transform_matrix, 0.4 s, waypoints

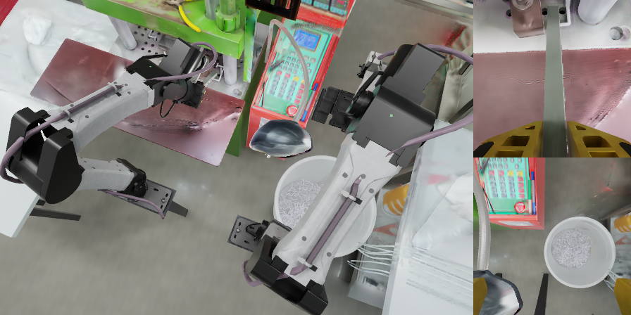R 278 -243 306, 47 -1 -88, 1 -100 2, 94. L 303 139 105, 43 0 -90, -3 -100 -1, 15. Camera -20 -116 827, 25 10 -96, 36 -93 0
right matrix: 0.884 0.014 0.467 0.278 0.019 -1.000 -0.007 -0.243 0.467 0.015 -0.884 0.306; gripper: 0.094
left matrix: 0.902 -0.026 0.432 0.303 -0.030 -1.000 0.002 0.139 0.432 -0.014 -0.902 0.105; gripper: 0.015

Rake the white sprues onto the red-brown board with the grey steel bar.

right matrix: 0.884 0.014 0.467 0.278 0.019 -1.000 -0.007 -0.243 0.467 0.015 -0.884 0.307
left matrix: 0.938 -0.014 0.347 0.256 -0.016 -1.000 0.003 0.131 0.347 -0.009 -0.938 0.109; gripper: 0.000
